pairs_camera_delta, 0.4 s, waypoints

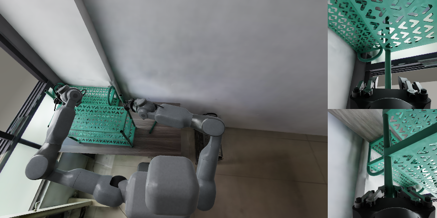R -280 -44 1008, -60 -16 78, -66 65 -37, 18. L -698 -75 942, -72 -1 69, -44 78 -44, 46. Camera 1383, 2 -48 -88

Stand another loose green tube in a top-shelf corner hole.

R: position x=+0 y=+6 z=+10 grip=-18 | L: position x=+0 y=+0 z=+0 rotation rx=-0.1 ry=+0.0 rz=+0.0 grip=-1
